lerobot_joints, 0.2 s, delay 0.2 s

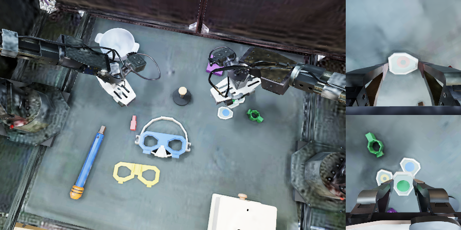R joints -28 11 16 0 68 26, 159 -147 84, -5 -9 -99, -60 80 -4, 33. L joints 26 3 43 0 44 -31, 118 216 16, 0 0 -100, -56 -83 0, 49. Camera -101 -10 727, 26 5 -96, 21 -98 1
{"right_j1.pos": -27.8, "right_j2.pos": 10.6, "right_j3.pos": 16.2, "right_j4.pos": 0.5, "right_j5.pos": 68.0, "right_j6.pos": 25.8, "right_grip.pos": 55, "left_j1.pos": 26.2, "left_j2.pos": 3.2, "left_j3.pos": 42.8, "left_j4.pos": -0.1, "left_j5.pos": 43.5, "left_j6.pos": -31.4, "left_grip.pos": 81}

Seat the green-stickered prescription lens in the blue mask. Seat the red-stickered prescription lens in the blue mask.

{"right_j1.pos": -8.6, "right_j2.pos": 21.5, "right_j3.pos": -2.4, "right_j4.pos": 0.0, "right_j5.pos": 79.3, "right_j6.pos": 11.0, "right_grip.pos": 0, "left_j1.pos": 26.2, "left_j2.pos": 3.2, "left_j3.pos": 42.8, "left_j4.pos": -0.1, "left_j5.pos": 43.5, "left_j6.pos": -31.4, "left_grip.pos": 11}
